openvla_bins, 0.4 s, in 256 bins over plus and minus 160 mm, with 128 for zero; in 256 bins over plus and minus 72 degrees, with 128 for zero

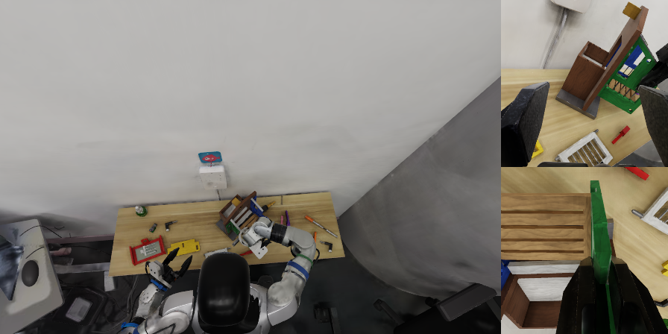R -28 275 1059, -18 27 95, -70 64 -31, 8. L -241 315 963, 53 -69 49, 81 25 -53, 63. Camera 1205, 2 -43 -90

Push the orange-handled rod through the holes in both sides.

115 128 128 128 131 134 0 128 128 128 128 128 128 203
